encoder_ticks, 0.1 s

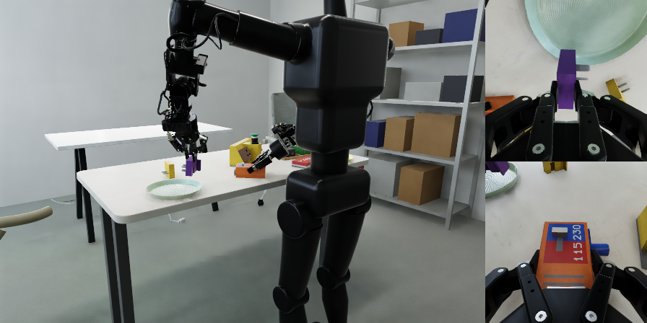R joints 33 1 4 79 -128 8 -30, 303 98 31, 54 62 -57, 76 -65 0, 69. L joints -85 72 42 -101 -78 11 14, 303 358 111, 32 -26 -91, 70 72 4, 22. Camera -728 878 369, 79 -57 -23, -59 -81 0
2420,2060,2089,2944,594,2140,1707,69,1084,2871,2522,904,1157,2176,2208,22

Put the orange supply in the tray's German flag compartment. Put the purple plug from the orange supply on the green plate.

2420,2059,2089,2946,594,2142,1707,29,1113,2883,2543,1013,1167,2136,2304,0
